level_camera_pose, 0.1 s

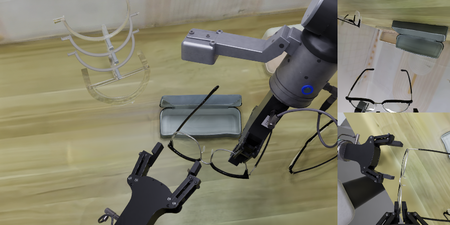R 99 620 196, -33 89 -33, 39 44 81, 5. L 9 653 199, 53 -3 85, -81 26 52, 63. Camera 850, 0 92 39, 100 0 0
R525655299467589467539544581005 L502663300553497585419526552063

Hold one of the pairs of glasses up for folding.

R525655299467589467539545581000 L505663303554497584419526552065
